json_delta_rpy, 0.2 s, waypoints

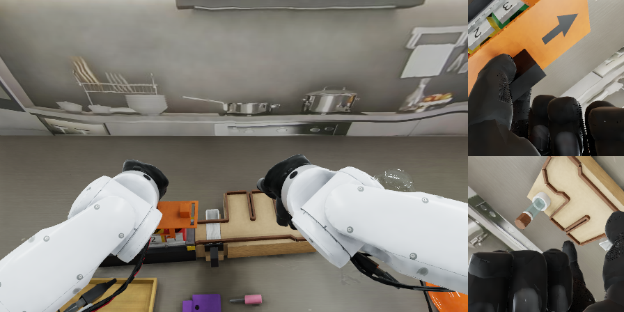R 472 -101 188, 0 0 -100, -100 -10 0, 44, tips -27 -126 178, -29 -186 179, -13 -137 112, 2 -131 102, 13 -132 90. L 500 157 137, 1 0 -100, 100 10 1, 12, tips 7 135 181, 3 165 177, 2 139 117, 13 138 107, 27 128 86. Camera 73 -8 682, 73 0 -68, 1 -100 1

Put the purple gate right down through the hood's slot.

{"right": {"position": {"x": 0.1, "y": 0.0, "z": -0.2}, "grip": 0.51, "thumb": {"thumb_x": 0.4, "thumb_y": -0.2, "thumb_z": -0.1}, "index": {"index_x": 0.3, "index_y": 0.3, "index_z": -0.1}}, "left": {"position": {"x": -0.9, "y": -0.6, "z": -8.3}, "rotation": {"roll": 0.0, "pitch": -0.1, "yaw": 0.9}, "grip": 0.00, "thumb": {"thumb_x": -0.3, "thumb_y": 0.4, "thumb_z": 0.0}}}
